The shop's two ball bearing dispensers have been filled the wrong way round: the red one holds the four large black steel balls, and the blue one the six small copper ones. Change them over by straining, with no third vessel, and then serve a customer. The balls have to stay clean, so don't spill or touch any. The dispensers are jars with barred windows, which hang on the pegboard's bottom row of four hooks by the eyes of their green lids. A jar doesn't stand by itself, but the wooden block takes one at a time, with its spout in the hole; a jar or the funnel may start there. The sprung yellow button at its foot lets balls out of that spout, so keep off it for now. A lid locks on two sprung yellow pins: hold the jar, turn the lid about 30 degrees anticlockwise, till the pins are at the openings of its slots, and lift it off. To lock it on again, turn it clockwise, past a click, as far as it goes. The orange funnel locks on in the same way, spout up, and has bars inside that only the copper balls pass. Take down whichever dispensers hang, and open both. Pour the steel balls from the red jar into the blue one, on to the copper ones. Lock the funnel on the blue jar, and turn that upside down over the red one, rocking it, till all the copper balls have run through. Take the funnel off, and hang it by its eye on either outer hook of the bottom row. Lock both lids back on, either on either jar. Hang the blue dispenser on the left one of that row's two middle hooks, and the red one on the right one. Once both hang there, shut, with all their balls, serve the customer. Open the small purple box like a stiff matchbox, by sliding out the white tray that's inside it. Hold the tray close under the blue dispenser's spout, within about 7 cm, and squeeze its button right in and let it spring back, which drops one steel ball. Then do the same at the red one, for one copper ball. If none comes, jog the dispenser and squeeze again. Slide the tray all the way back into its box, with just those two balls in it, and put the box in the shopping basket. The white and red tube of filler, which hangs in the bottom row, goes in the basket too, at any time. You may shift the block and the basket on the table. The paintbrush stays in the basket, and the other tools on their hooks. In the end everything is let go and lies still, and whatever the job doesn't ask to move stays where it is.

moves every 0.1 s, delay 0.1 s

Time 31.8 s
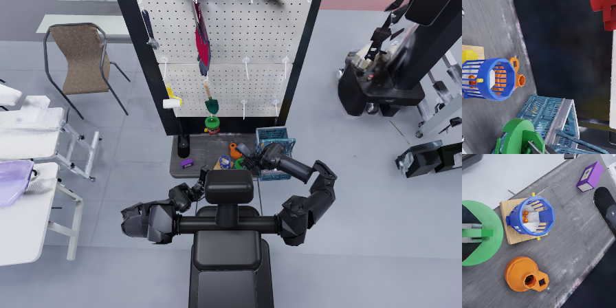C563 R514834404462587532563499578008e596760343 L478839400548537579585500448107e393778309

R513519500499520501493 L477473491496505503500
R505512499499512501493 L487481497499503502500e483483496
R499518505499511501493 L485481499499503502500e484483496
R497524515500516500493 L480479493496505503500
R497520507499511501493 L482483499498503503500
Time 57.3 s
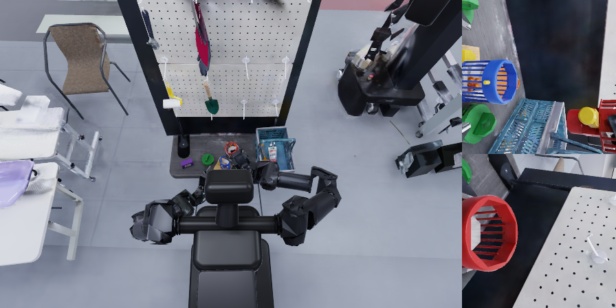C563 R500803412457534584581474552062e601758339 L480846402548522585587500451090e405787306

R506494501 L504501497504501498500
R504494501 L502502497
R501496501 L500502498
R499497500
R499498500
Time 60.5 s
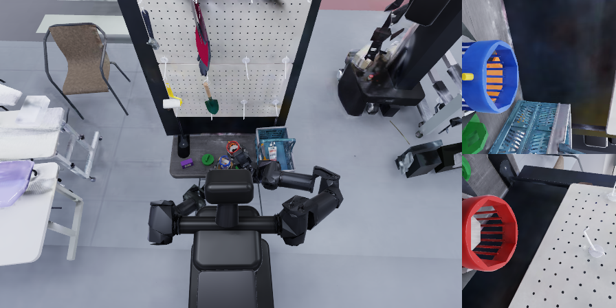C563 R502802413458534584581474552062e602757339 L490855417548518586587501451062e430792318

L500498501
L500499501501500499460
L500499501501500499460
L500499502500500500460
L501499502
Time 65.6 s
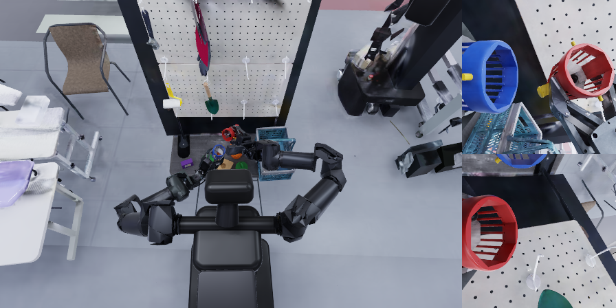C563 R498785428446535576516415550062e599735353 L482810412551518584580526445062e390774313

R483511486508494488490
R482509486509493486490
R485506488509493486490
R488501492509493486490
R491497496509493486490
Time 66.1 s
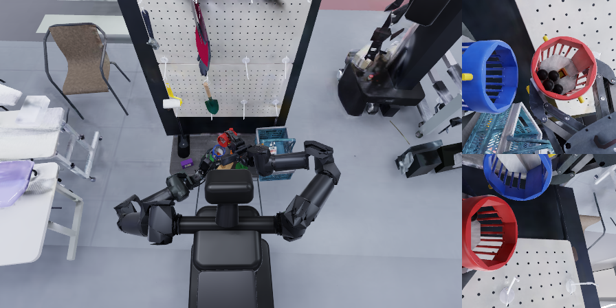C563 R492789423446535576489407535062e592732359 L482810412552518584580526445062e390774313

R493494498510493486490
R494494498510493485490
R493495497510493485490
R493494497510493486490
R493496496510493485490
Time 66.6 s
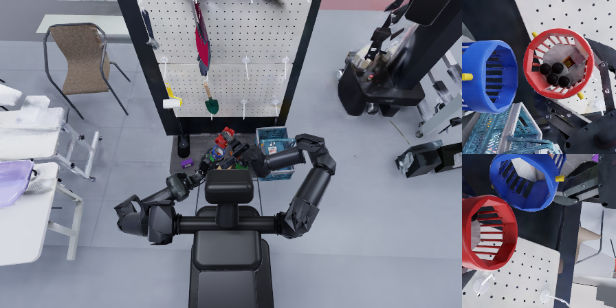C563 R489786422445535576462409515062e585723364 L482810412552518584580526445062e390774313

R494496497510494485490
R493496496510493486490e481482507
R493497496510493486490e481482506
R495499496510494485490
R494498496510493485490
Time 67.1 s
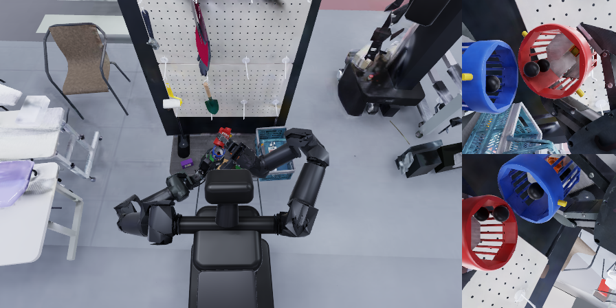C563 R486784420446535576439421493062e575713367 L482810412552518584580526445062e390774313

R496498498506496491490
R497499498506497491490
R495500496508495488490
R496500496505496491490e489493501
R500499499502499497490e500500500
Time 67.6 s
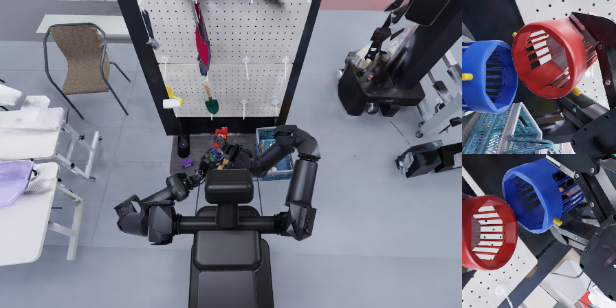C563 R483784419445535576428434479062e566707369 L482810412552518584580526445062e390774313

R502502500
R501502500
hold
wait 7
R502500501498501502490
R504499503496502505490
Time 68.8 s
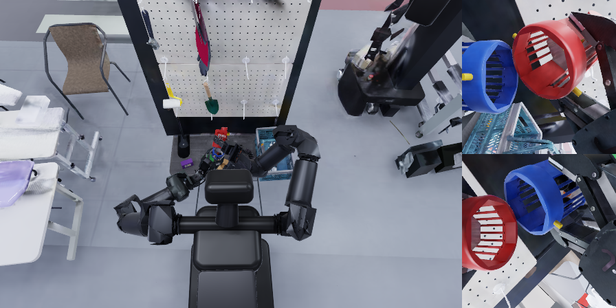C563 R484784419446535576428434479062e568708368 L482810412552518584580526445062e390774313

R508497506493504510490
R511496508491506514490
R513495510490508515490
R513496509490507515490
R512495509490507516490
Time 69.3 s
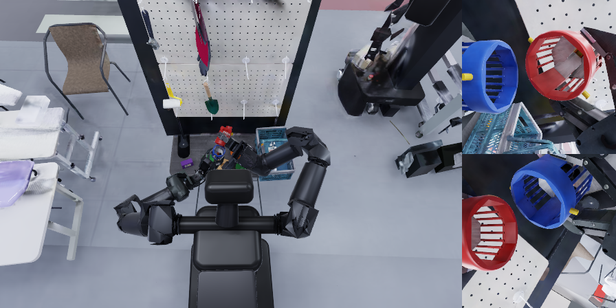C563 R488783422446536576441420496062e579713366 L482810412552518584580526445062e390774313

R513497509490507515490
R507497505495504509490
R506497505495504508490e515514492
R506498504494504510490e516515491
R509499506494505510490
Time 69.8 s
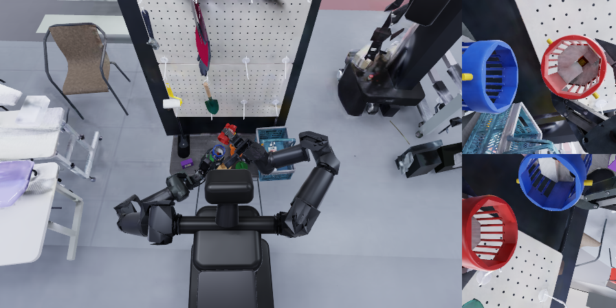C563 R493782425446535576458410512062e589720362 L482810412552518584580526445062e390774313

R504499503496502506490
R503497502497502505490
R505498503496503507490
R505498503495503508490
R506498504495503508490
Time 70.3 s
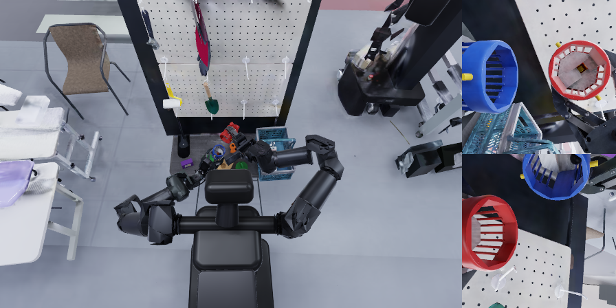C563 R496783427446536576472407524062e594724359 L482810412552518584580526445062e390774313

R503497503498502505490
R501498502
hold
R499498500
R499498500
R499498500
R499498500
R499498500
hold
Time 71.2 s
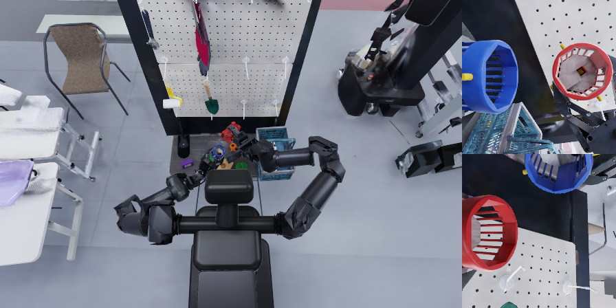C563 R497782428446535576476406526062e596726357 L482810412552518584580526445062e390774313

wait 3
R499505499498501503490 L491500500
R498510498497503506490 L482500500
R498517498495505508490 L470502501
R497521497494507510490 L465502501
R496520497495507510490 L465502501
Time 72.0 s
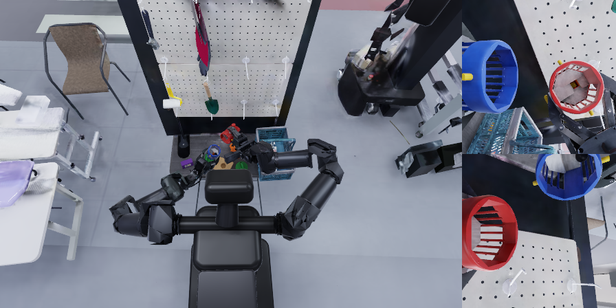C563 R496786428447533578487406531062e595731357 L474809412552518584580526445062e386771311

R495525496494507512490 L481502500
R495529496492509514490 L494502500
R494533494491510515490
R492532493492509516490
R493533493492509516490
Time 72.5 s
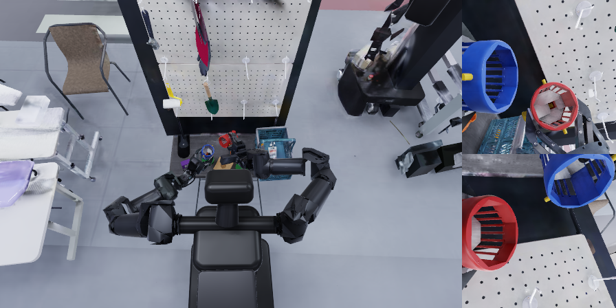C563 R493799425452530582519412543062e591748354 L467809412552518584580526445062e382767310

R495534494491510516490
R494533494491509516490
R494532494492509516490
R495532494492510515490e487534481
R494533494491510515490e485533480
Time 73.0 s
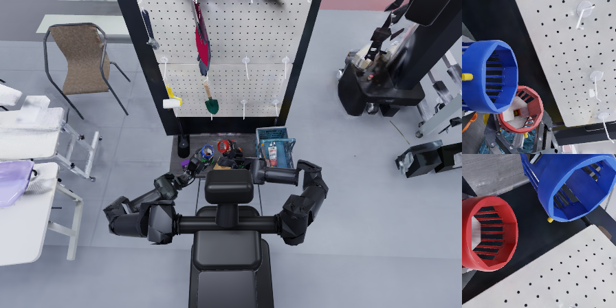C563 R491814423458529586550428549062e586763347 L467810412552518584580526445062e382767309

R494533494491510516490
R494533494491510516490
R494533493492510516490
R494533493492509516490
R495533493491509516490
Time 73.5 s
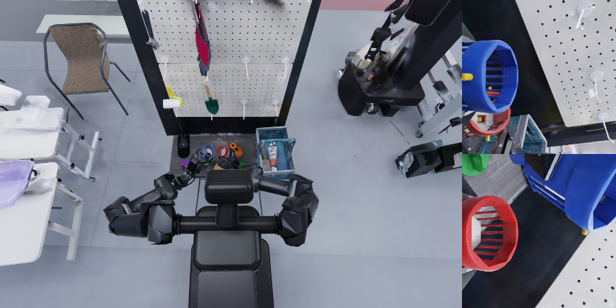C563 R488829421464530588576454546062e577777338 L467810412552518584580526445062e382767309

R495532494491510515490
R495532494493509514490
R495531494494507512490
R498522496496504506490
R498516498498502502490
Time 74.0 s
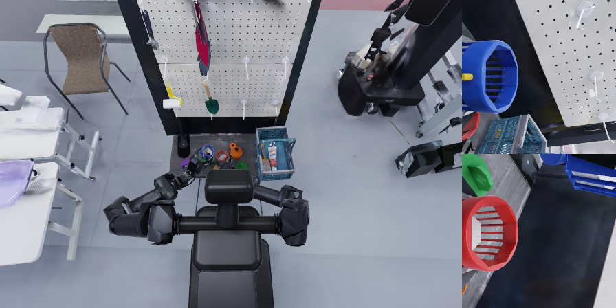C563 R486843419469533589589476539062e569784331 L467810412552518584580526445062e382767309

R498515500499501502490
R498513498
R498510498
R496508499
R496507498499500503490
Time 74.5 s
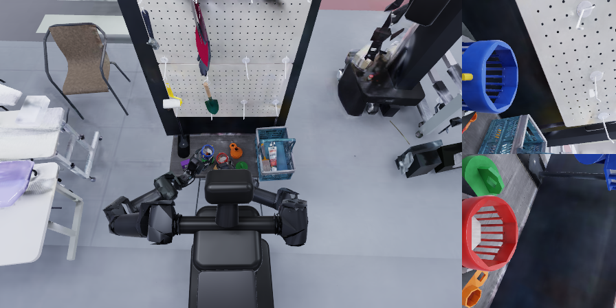C563 R486849419470534589590479538062e564786329 L467810412552518584580526445062e382767309

R496505498498500505490
R500504500497500508490
R502504501496499510490
R503504499497499507490
R504505499497500505490
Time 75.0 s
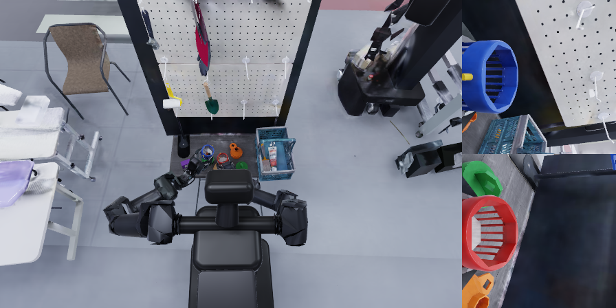C563 R486850419466534588592491539062e563787328 L467810412552518584580526445062e382767309

R504505500497500506490
R504505500497500506490
R503504500498500503490
R501503499
R500502499
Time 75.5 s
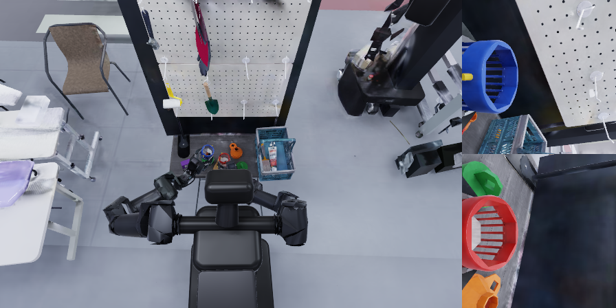C563 R487852419463535586592500539062e563787327 L467810412552518584580526445062e382767309

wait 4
R500503499
R500504499
R500507499
R500509499
R500506500500500500527
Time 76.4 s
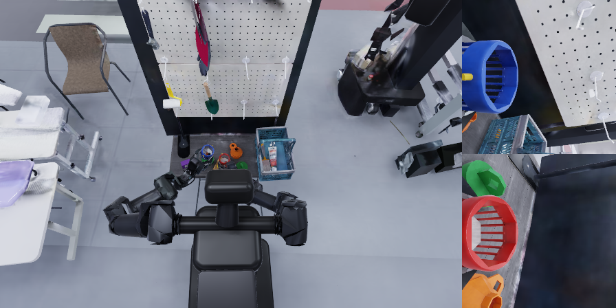C563 R487854419463535586592500539062e562788327 L467810412552518584580526445062e382767309

R500502500500500500527
R500500500501500500523
R499499500501500500507
hold
hold
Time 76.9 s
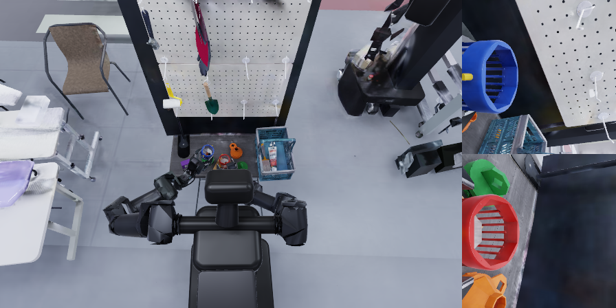C563 R488855419463535586592500539088e561788326 L467810412552518584580526445062e382767309

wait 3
R502494493
R506490485
R512482471
R516475461
R517474468496499499466
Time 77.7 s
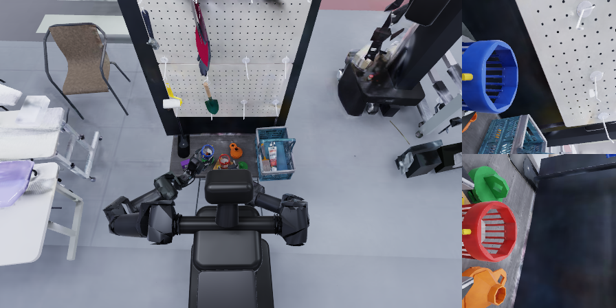C563 R491849412464534587592499538088e571787324 L467810412552518584580526445062e382767309

R518477480493498497466
R521481504489498496476
R524487522485499494494
R526485533486499493500
R525485534486499493500
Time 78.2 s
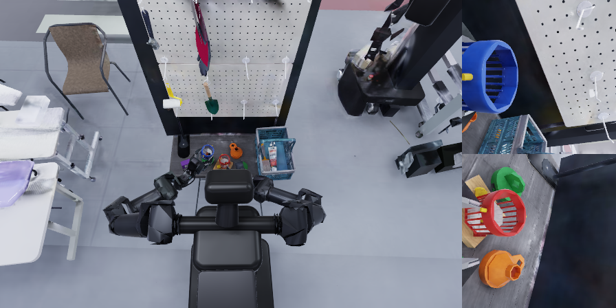C563 R503843410466559574591500541055e588778327 L467810412552518584580526445062e382767309

R517488524492500496500
R515488526493499496500
R520497525486498493500
R516490527493500496500
R505495530495501497500
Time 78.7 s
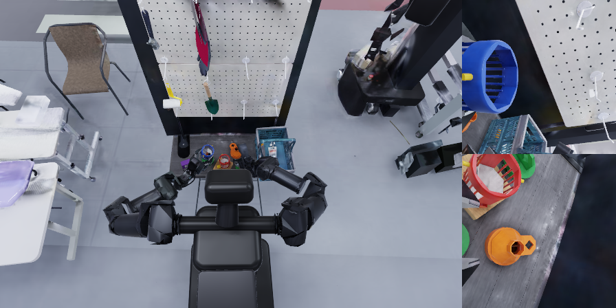C563 R511841420471574561590500543055e588770338 L467810412552518584580526445062e382767309

R500510527491500496500
R499504530493500497500
R498506523496500498500
R497510517
R497512512
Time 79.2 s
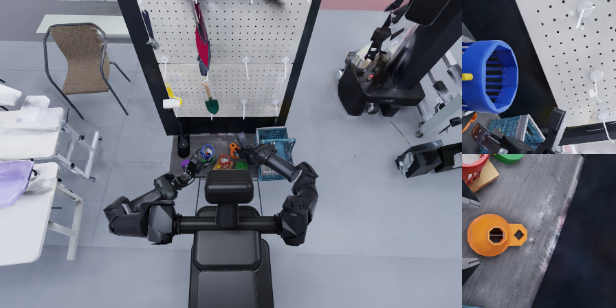C563 R510844431475582552590500543055e579767348 L467810412552518584580526445062e382767309

R498509510
R497507508499500500500
R498505507
R499504507
R499504507
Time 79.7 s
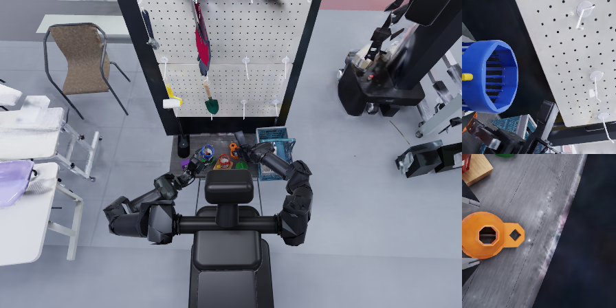C563 R509849435475582551590501543055e572767351 L467810412552518584580526445062e382767309

R498504506499500499500
R498504506
R499502504
R501500502
R501499502
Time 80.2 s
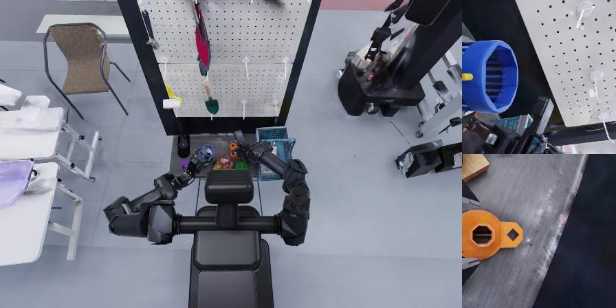C563 R508851437476583550590500543055e569766352 L467810412552518584580526445062e382767309

R501499502
R501499502
R501499502
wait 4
R499503502
R498507504
R497508504
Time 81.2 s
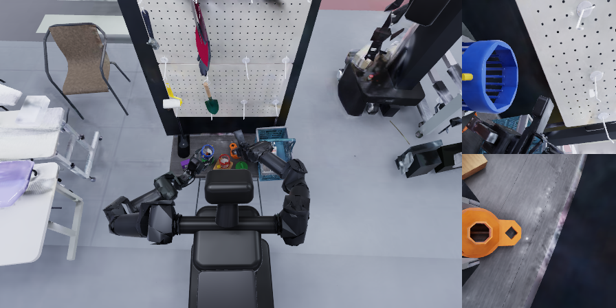C563 R508851438476583550590500543055e568766353 L467810412552518584580526445062e382767309

R497507504
R498507504
R498506504
R498506503
R498506504
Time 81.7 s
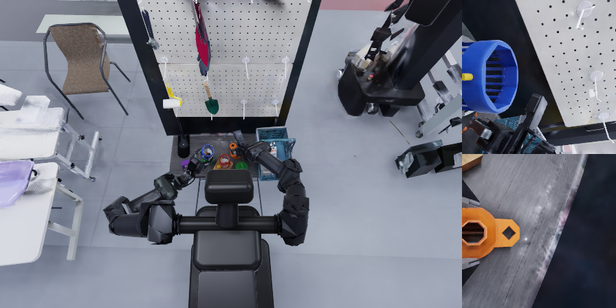C563 R507855440476583550590500543055e563766354 L467810412552518584580526445062e382767309

R498505502
R499502501500501500460
R499500500500501500460
R499500500500500500460
R499500499500500500472
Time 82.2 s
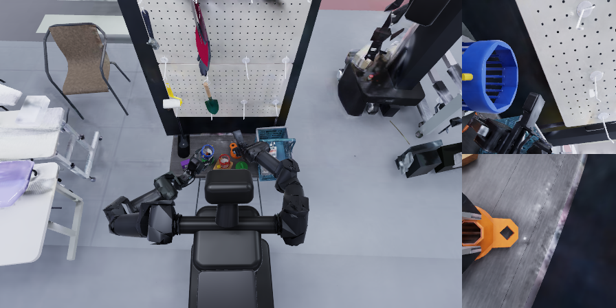C563 R507856441476583550590500543029e560766354 L467810412552518584580526445062e382767309

R499500499500500500472
R499500499500500500472
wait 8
R500491500
R500481499
R500465495502497501490
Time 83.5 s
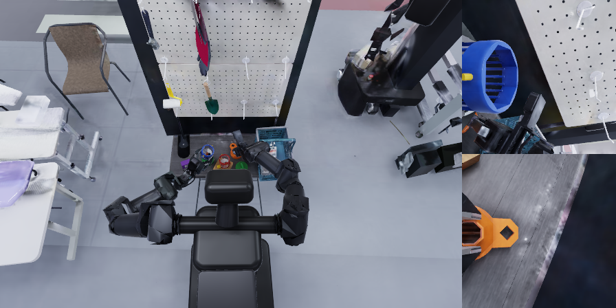C563 R507854440477584550590500543030e565766353 L467810412552518584580526445062e382767309

R501453490503494502490
R503450481504491502490
R504451474506488502490
R504453469506487503490
R504456467505487503490
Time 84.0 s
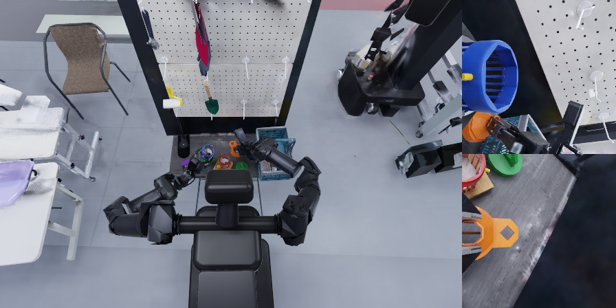C563 R508832430467579551583499555030e583762350 L467810412552518584580526445062e382767309

R498456470506486502490
R494455473506485502490
R487454477507484503490
R485454480508483503490e517487494
R482455480508482503490
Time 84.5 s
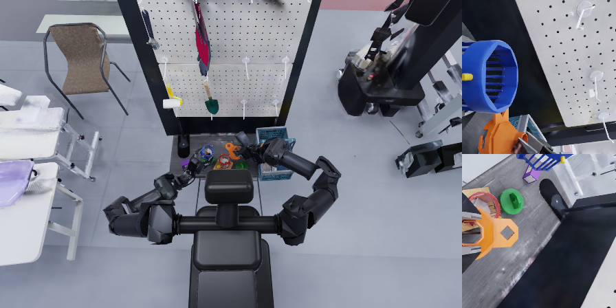C563 R504808414447572546563496578030e600753345 L467810412552518584580526445062e382767309

R482454481508483503490
R482455480508483503490
R482455481508482503490
R477459486508482503490
R472464491509483503490
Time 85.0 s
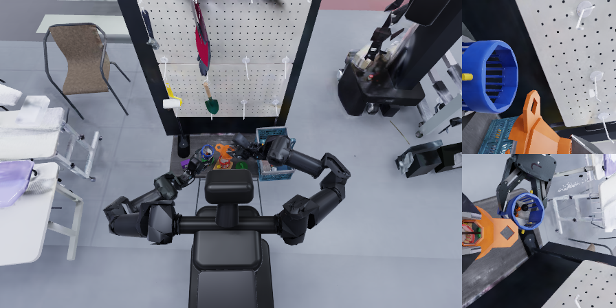C563 R494787403430563534535488593030e604746345 L467810412552518584580526445062e382767309

R469474496507485503490
R471482500505488503490
R477488503504491502490
R482491503503493501490
R490494502502496501490
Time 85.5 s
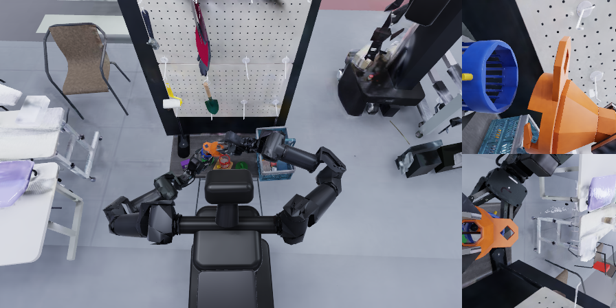C563 R482778402422557524516481597030e599744350 L467810412552518584580526445062e382767309

R492499503502497501490
R491504503501497500490
R490505502501497500490
R491502502
R493502502501498501490
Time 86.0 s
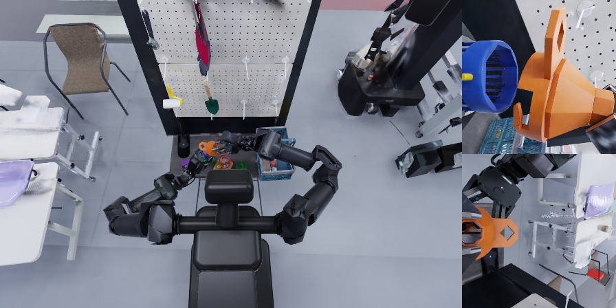C563 R478779403420556522512479597030e596745352 L467810412552518584580526445062e382767309

R493502502501497501490e494506502
R493504502
R493503501500499500490
R497501501
hold
